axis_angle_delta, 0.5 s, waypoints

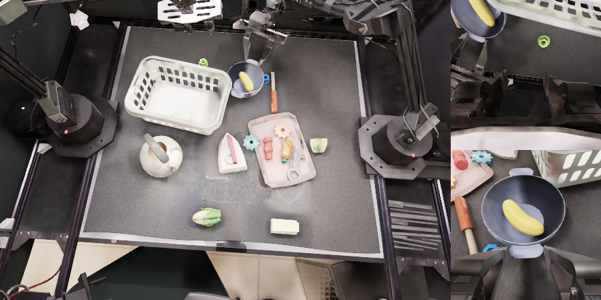R 255 -38 52, -66 24 -71, 38 92 -4, 43. L 217 119 213, 32 -18 -93, 0 98 -19, 43. Camera -314 29 772, 34 1 -94, 6 -100 2

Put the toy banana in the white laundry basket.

right position: 3.3 -5.7 10.3; rotation: 0.03 -0.06 -1.00 28.9; gripper: 0.0
left position: 0.0 0.0 0.0; rotation: 0.09 -0.49 -0.86 0.1; gripper: 4.3
